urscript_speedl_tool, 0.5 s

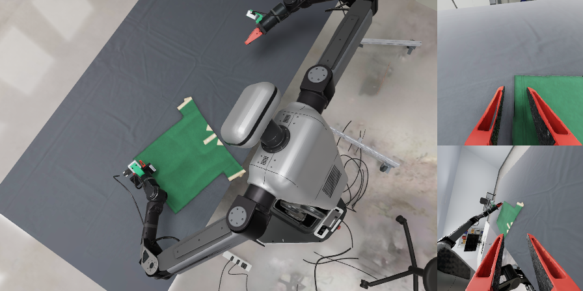R 128 1144 662, -76 38 -53, 4 84 54, 36. L -356 1336 163, -51 62 60, 76 1 65, 36. Camera 1363, 0 98 19, 100 0 0

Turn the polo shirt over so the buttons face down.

speedl(in_tool([0.000, 0.000, 0.000, 0.00, 0.00, 0.00]), a=5) # right
rq_move(161) # right
speedl(in_tool([0.000, 0.003, 0.013, 0.00, 0.00, 0.00]), a=5) # left
rq_move(160) # left
